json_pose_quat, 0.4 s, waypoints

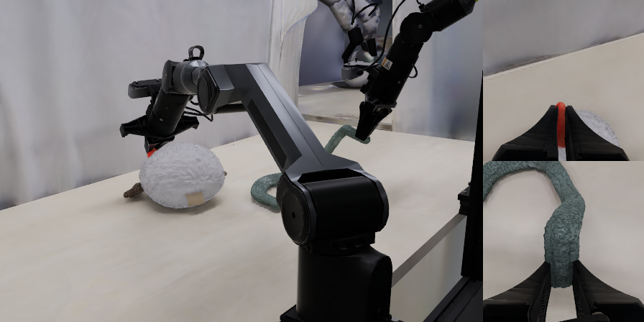R 248 -244 134, 39 7 -92, 20 -98 1, 19. L 614 4 95, 66 -23 -71, -33 -94 -1, 6. Camera -272 784 370, 61 -75 -26, -77 -63 0
{"right": {"position": [0.248, -0.244, 0.134], "rotation": [0.015, -0.974, -0.102, -0.200], "gripper": 0.019}, "left": {"position": [0.614, 0.004, 0.095], "rotation": [0.061, 0.911, -0.158, 0.375], "gripper": 0.006}}

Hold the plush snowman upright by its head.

{"right": {"position": [0.248, -0.244, 0.133], "rotation": [0.015, -0.975, -0.101, -0.200], "gripper": 0.000}, "left": {"position": [0.614, 0.004, 0.093], "rotation": [0.062, 0.913, -0.161, 0.369], "gripper": 0.032}}
